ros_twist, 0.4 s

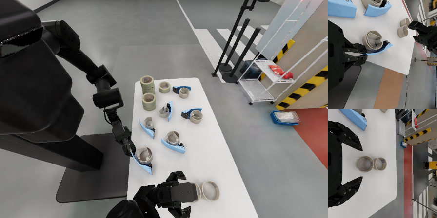R 521 -296 75, 64 1 -77, 0 -100 -1, 95. L 243 -100 29, 30 -62 -72, -90 -43 0, 2. Camera 403 -301 717, 5 60 -80, 100 -7 0

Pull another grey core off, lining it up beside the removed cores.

right_twist: {linear: {x: -0.052, y: 0.086, z: 0.019}, angular: {x: 0.00, y: -0.01, z: 0.62}}
right_gripper: {position: 0.095}
left_twist: {linear: {x: 0.000, y: 0.017, z: 0.050}, angular: {x: 0.00, y: 0.02, z: -0.19}}
left_gripper: {position: 0.000}
